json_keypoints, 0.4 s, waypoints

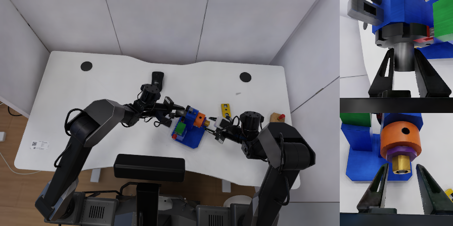R 352 -179 93, 44 75 -50, 90 -40 19, 41. L 395 -59 93, 22 -85 -49, -65 25 -72, 26. Camera 40 -35 947, 37 2 -93, 9 -100 1
{"right": {"points": [299.8, -269.0, 153.0, 324.7, -167.4, 86.8, 379.3, -191.4, 98.4]}, "left": {"points": [368.7, 42.7, 151.3, 380.0, -53.1, 76.3, 410.0, -64.4, 109.4]}}

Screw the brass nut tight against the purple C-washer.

{"right": {"points": [291.1, -264.7, 153.3, 324.7, -168.8, 83.1, 375.2, -187.5, 106.3]}, "left": {"points": [368.7, 43.7, 150.8, 384.2, -53.9, 80.7, 406.3, -61.9, 104.8]}}
